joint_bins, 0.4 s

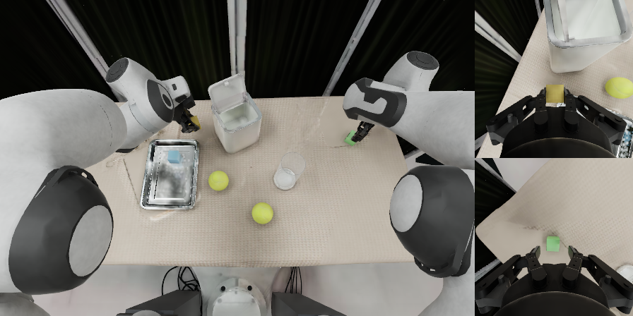R joints -10 34 -5 -104 5 138 60, 628 -413 79, 0 0 -100, -84 54 0, 64. L joints -3 28 -2 -113 -36 146 48, 639 157 100, 14 -35 -92, -92 -38 1, 32. Camera 194 -11 853, 39 2 -92, 2 -100 -1

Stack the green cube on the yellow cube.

128 128 128 128 128 128 128 192 146 109 128 110 134 109 172 0
